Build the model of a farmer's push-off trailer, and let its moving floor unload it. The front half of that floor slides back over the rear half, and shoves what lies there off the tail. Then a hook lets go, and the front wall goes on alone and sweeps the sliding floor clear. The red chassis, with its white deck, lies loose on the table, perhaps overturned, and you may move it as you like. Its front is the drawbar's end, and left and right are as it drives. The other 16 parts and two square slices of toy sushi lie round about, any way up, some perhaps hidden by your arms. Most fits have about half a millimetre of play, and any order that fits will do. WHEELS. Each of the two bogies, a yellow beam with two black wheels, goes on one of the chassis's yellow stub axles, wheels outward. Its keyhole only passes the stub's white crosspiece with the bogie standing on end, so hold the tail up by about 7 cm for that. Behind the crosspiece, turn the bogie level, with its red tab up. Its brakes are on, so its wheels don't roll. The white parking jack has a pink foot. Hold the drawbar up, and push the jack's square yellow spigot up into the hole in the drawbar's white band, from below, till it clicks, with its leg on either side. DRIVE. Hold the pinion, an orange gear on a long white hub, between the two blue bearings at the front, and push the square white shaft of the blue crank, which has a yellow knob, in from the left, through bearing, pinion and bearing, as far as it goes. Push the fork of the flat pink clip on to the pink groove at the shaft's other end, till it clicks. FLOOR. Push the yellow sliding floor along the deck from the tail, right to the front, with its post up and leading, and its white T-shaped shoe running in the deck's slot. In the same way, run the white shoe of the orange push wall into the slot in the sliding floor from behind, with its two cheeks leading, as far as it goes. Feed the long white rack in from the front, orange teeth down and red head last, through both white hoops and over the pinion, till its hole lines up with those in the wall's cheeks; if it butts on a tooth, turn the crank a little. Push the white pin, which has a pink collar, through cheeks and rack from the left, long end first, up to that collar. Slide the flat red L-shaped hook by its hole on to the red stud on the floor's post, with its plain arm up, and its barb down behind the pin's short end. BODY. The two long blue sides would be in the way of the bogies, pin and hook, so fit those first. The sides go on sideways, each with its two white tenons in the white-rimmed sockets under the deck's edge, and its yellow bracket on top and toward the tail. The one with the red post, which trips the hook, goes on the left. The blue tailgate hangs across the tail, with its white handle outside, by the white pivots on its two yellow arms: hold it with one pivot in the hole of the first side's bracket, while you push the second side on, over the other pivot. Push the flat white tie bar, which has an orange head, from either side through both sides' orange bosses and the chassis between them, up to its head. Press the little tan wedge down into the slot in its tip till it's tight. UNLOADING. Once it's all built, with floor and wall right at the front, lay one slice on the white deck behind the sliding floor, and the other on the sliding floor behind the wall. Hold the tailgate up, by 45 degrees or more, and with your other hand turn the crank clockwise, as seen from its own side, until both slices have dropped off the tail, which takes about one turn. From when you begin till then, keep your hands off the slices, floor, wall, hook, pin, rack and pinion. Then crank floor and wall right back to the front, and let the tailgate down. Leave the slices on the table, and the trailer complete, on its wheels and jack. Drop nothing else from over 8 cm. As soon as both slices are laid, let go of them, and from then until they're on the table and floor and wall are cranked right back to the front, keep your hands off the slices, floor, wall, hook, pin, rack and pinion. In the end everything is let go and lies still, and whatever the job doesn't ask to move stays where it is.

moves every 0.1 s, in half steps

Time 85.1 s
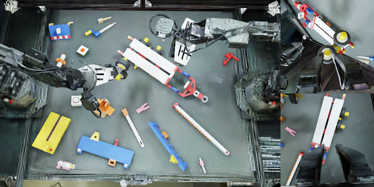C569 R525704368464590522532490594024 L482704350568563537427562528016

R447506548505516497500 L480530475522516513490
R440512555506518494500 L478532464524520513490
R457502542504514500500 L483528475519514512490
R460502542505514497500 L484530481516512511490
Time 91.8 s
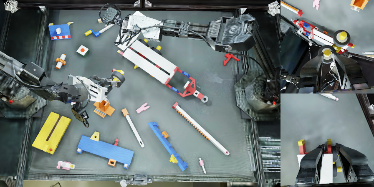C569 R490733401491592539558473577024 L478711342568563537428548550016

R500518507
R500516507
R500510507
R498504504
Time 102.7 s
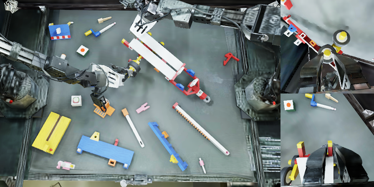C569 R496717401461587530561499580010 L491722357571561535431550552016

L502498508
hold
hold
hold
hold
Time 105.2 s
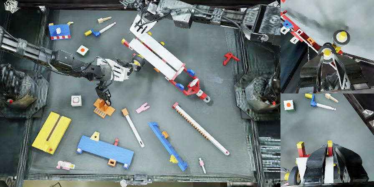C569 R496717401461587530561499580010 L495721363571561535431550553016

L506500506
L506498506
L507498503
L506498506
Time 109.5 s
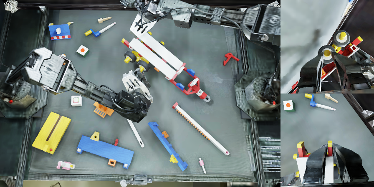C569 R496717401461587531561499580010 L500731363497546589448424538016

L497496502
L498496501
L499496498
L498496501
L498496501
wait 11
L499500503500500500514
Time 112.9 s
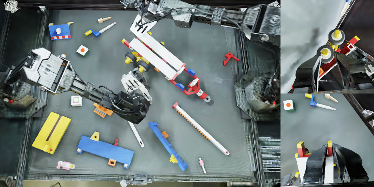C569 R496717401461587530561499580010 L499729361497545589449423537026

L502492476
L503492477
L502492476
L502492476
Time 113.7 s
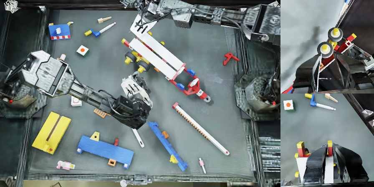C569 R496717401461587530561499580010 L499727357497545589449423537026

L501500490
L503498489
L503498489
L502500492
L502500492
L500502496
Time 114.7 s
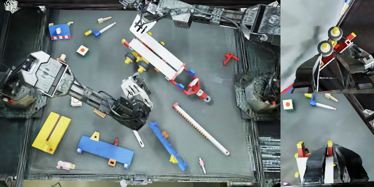C569 R495719401463588530560499580010 L499726355497545589448423538026

R491530508493500492491
R492532507493500492491
R492528510493500492491
R493530511493500492491
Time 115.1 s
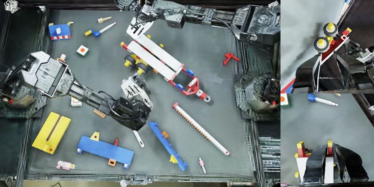C569 R494725402467591526560499580010 L499726355498545589448423538026

R495520508494502494491
R495514508497500495491
R495516508496500493490
R493512509495500496490
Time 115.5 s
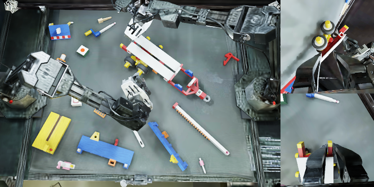C569 R493728402471593524560499580010 L499726355497545589449423538026

R492510507495500496491
R495510508495500496491
R496508512497502495491
R494506510
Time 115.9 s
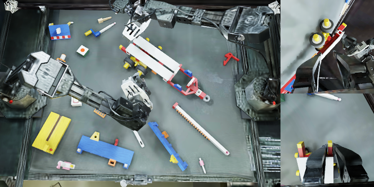C569 R492731402474594521560499580010 L499727355497545589449423538026

R499500510
R499496510
R500496507
R501496509
R501494509
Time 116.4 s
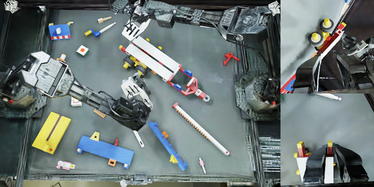C569 R492731402474594521560499580010 L499727355497545589449423538026

R501494509
R499496505
hold
hold
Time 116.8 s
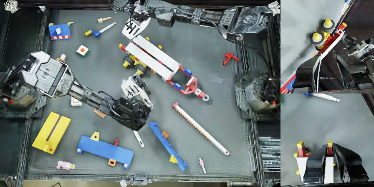C569 R492731403474594521561499580010 L499727355497545589449423538026

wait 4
R500504500
R499512498
R499514498
R500516500
R502516499
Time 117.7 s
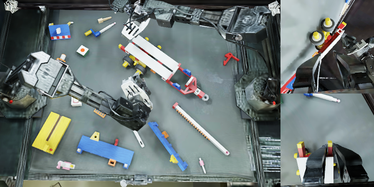C569 R491732404473594521560499580010 L499727355497545589449423538026

R503520498
R507524496
R507526496
R500500500500500500490
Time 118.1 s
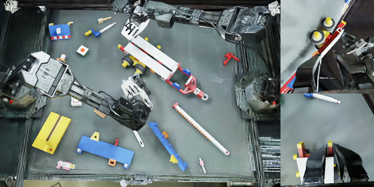C569 R491733404472594522561499580010 L499727355497545589449423538026

R500500500
R502504499
R502504499
hold
R502506499499500498514
R502502499500500500510
R502504499499500498507
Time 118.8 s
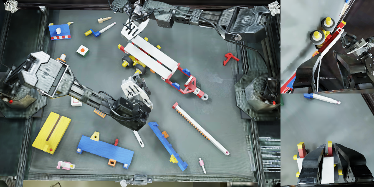C569 R491732404472593522561499579020 L499727355497545589449423538026

R504506500
R504504500
R503506498
R502504499
R502506499
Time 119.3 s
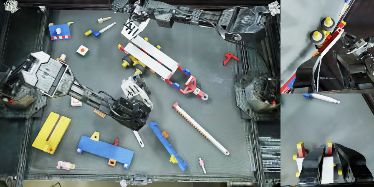C569 R491733404473594522561499579019 L499727355497545589449423538026

R501504497
hold
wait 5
R503490498 L494494494497502499504
R507484496 L488486488495504499500
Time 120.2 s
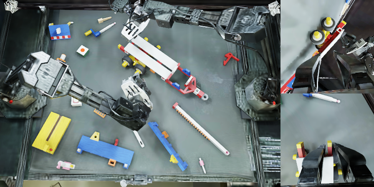C569 R491733404473594521561499579019 L499727355498546589449423538029

R510468489 L478476478492510498500
R512452488 L469464472491512496500
R522442478502496503500 L459458459487516494500
R530442468503494505500 L452456454485518495500
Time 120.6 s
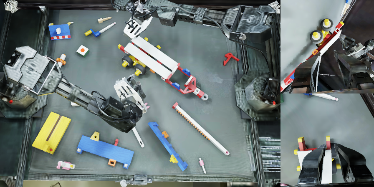C569 R495728403474594521561499579019 L494722350505551586450427546030

R538446459502490508500 L446458448483520494500
R539450449503486510500 L441460449483520494500
R531460454502486508500 L451470457485518495500
R531462451502486508500 L449472458485518495500
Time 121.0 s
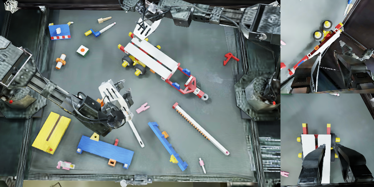C569 R501721397469593521556500583019 L487715341517558580454433559030

R536466448501486506500 L443476455484518496500
R541462443502486508500 L439474448481520495500
R543460439502484508500 L437476442480524493500
R547460439502482508500 L437480445480524493500
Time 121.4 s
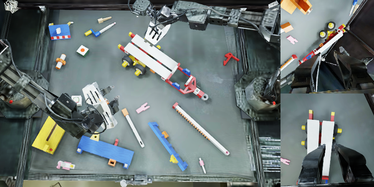C569 R509715389464591519549501587019 L477710332529565570459442571030

R551460437502482508500 L434486444481524495500
R533476454501488506500 L456496466489514497500
R533476454501488506500 L456498466489514497500
R541474448501484506500 L448500459486516497500
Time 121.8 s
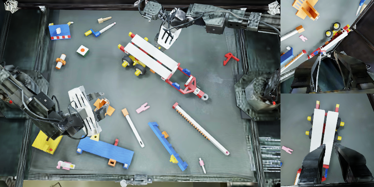C569 R516710382459590518542501591019 L470707324539570560465451580030

R550468440501482506500 L438494446484522496500
R552468434501482506500 L435500441482524497500
R553468436501482506500 L436506443481524495500
R553470436501482506500 L435510446482524497500
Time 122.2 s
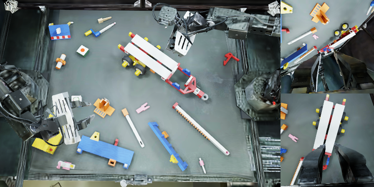C569 R525703372453587515533502594019 L459706314550574546475462589030

R554472435500482504500 L436514443482524497500
R555474437500482504500 L435520446484524496500
R555474437500482504500 L437522445484524496500
R554476438500482504500 L437526445484524496500
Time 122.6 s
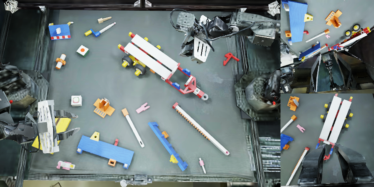C569 R535696363448584512524502597019 L449707303558576529487473595030

R552478439500482504500 L437528445484524496500
R554478438501482502500 L438530446484524496500
R550482442501484502500 L438534446485524495500
R545484447501484502500 L439536448485524495500
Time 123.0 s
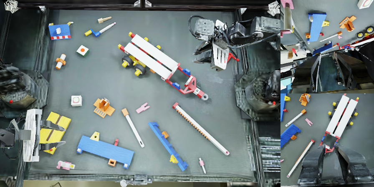C569 R543691354444582508516501599019 L440710294564576514498484599030

R541486452500486500500 L439540448485524495500
R527498467499490498500 L459530466492516498500
R524498467499492498500 L460536468493516497500
R526498466499490498500 L461542465492516495500
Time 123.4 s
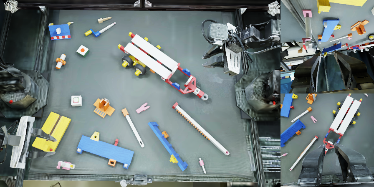C569 R550686348441580505509500600019 L431714285568574498509494599030

R527496463499490498500 L453544460492520495500
R516504476500494496500 L468534477496514498500
R514506480500494496500 L480538486499508498500
R512506481500494496500 L489542490500506500500
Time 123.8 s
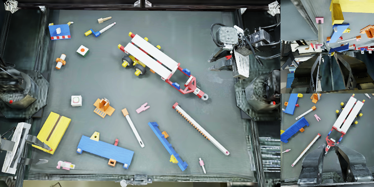C569 R553684344439579503505500600019 L426719280569572489517500599030

R512506481500494496500 L487544489502508499500
R510508482500494496500 L488540491502508499500
R504508488 L492530498
R499512491 L498528504
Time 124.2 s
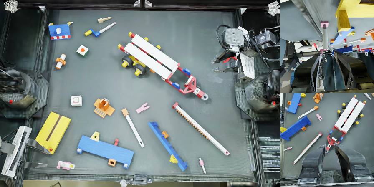C569 R555683342438579502503499600019 L425722277569571485520501598030

R497514495499500494500 L501528506
R496516493499498494500 L504530507
R496516493499498494500 L505530509
R496516493499498494500 L506530510
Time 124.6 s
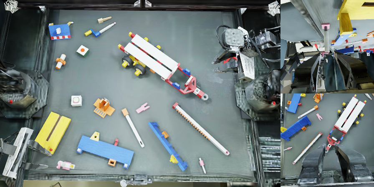C569 R555683342439579502503499600019 L425725277569571484522501598030

R497512495 L507532512505496501500
R498508497 L506526510
L504520511
R499504498 L503516512
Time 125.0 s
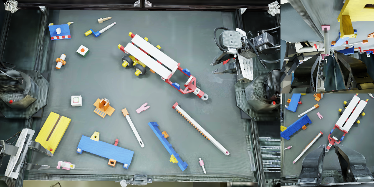C569 R555684341440580502502500600019 L426726276569571484521501598030

L503514512
L501516513
L503516512
L501512509
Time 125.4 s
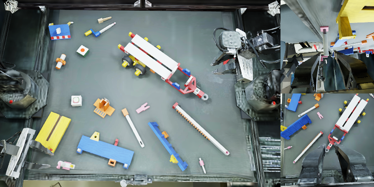C569 R555684341440580501502500600019 L426727277569571486520500598030

L501508506
L499504503
hold
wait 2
L503504498
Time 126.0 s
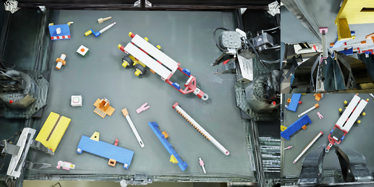C569 R555684341440580501502500600019 L426728278569571487520499598030

L509508495497500499500
L510506494
L509506492
L511508491497502499500
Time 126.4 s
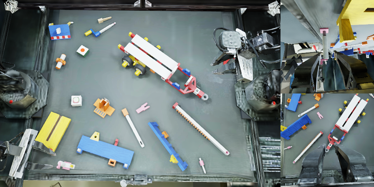C569 R555684341440580502502500600019 L428730277569571486520500598030

L509508492
L510508494
L511508496
L511508496
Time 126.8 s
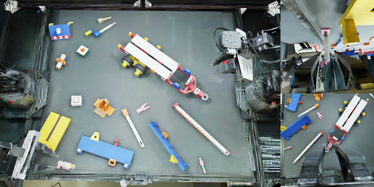C569 R555684341440580502502500600019 L429731276569571485520501598030

L510508497
L511510496
L510508497
L511508496
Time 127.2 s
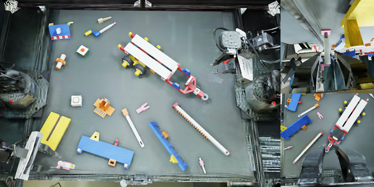C569 R555684341440580502502500600019 L431733276569571485520501598030

L510508494
L510506494
L505504497
hold
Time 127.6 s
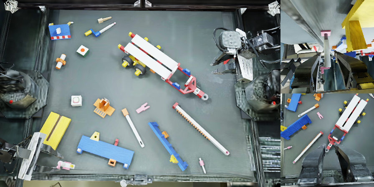C569 R555684341440580502502500600019 L433734275569571485520501598030

hold
hold
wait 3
L502498499499500498470
L502498499499500498470
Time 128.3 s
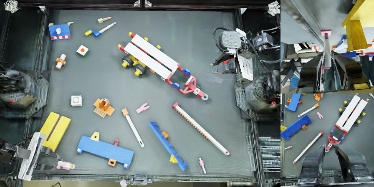C569 R555684341440580502502500600019 L433734275569571485520501598015

L501500502500500500483
L500500500500500500486
L498500501500500500486
L500500500500500500486
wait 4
R503512501498506497516
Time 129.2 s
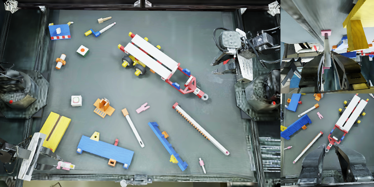C569 R555685341440580502503500600022 L433734275569571484520502598014

R503520501498510492516
R504536500496514486509
R504544500497516483500
R508556502495520480500
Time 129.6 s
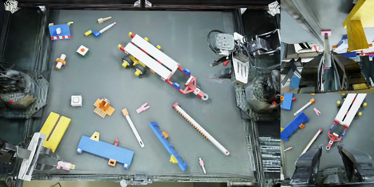C569 R556691341447585505513503599034 L433734275569571484520502598014

R510566501493524476500
R510570501494526474500
R510572501493528472500
R511574503493528472500
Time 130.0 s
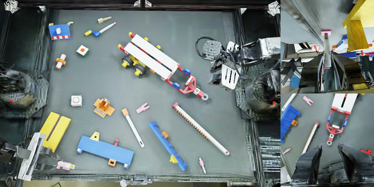C569 R557703341463592508532505595034 L433734275569571484520502598014

R511572503493526472500
R511572503493528472500
R511570503494528474500
R509570504494528474500
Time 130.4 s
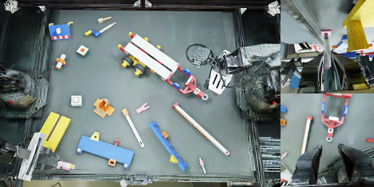C569 R559716341481598508548502588034 L433734275569571484520502598014

R510566506493528476500
R508546505495520484500
R509540507496514489500
R506534506498510492500
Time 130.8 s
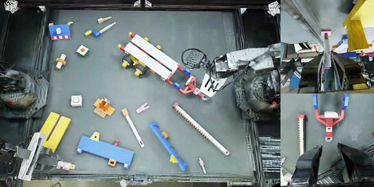C569 R560725341491599507557500582034 L433734275569571484520502598014

R503534505499508494500
R503528505500506496500
R503516505
R503512505
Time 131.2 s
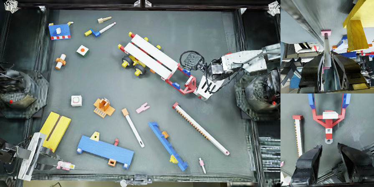C569 R560729341494600506560499580034 L433734275569571484520502598014

R503512505
R503514505
R503514505
R501514506
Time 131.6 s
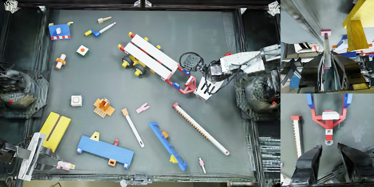C569 R560732341494600506560499580034 L433734275569571484520502598014

R503512505
R501504506
R503500505
R503500505
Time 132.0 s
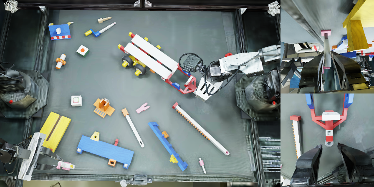C569 R560733341494600506560499580034 L433734275569571484520502598014

R503500505
R503498505
R503498505
R501498502
R501498502
